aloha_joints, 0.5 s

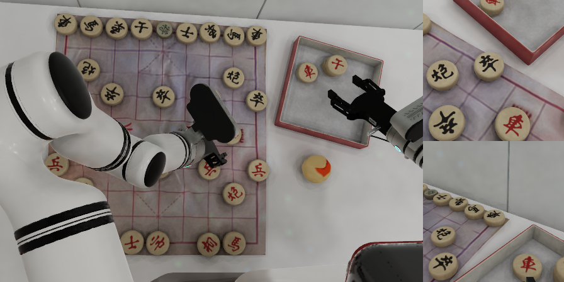R joints 23 77 -160 -92 -53 24 116, 401 -165 74, 71 41 -57, 51 -86 1, 57. L joints -76 -77 26 -100 43 20 36, 292 109 44, 21 -37 -90, -87 -50 0, 57. Camera 153 209 870, 17 -11 -98, -1 -99 11
[-1.320, -1.337, 0.454, -1.751, 0.753, 0.344, 0.637, 0.92, 0.403, 1.350, -2.792, -1.597, -0.922, 0.417, 2.024, 0.92]

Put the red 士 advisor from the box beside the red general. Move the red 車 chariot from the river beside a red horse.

[-1.318, -1.340, 0.453, -1.748, 0.753, 0.343, 0.636, 0.93, 0.391, 1.467, -2.770, -1.612, -0.691, 0.632, 1.853, 0.93]
